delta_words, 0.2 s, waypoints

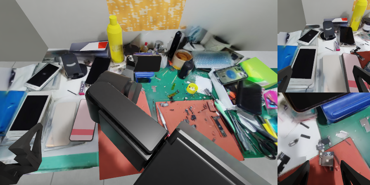R -12 379 233, 15 88 46, 95 0 -32, 49. L -250 274 62, -8 35 93, 100 0 8, 99. Camera 422, 6 85 52, 100 -7 0

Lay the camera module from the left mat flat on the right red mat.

R down 7 tipnear 1 cw 1 open 1
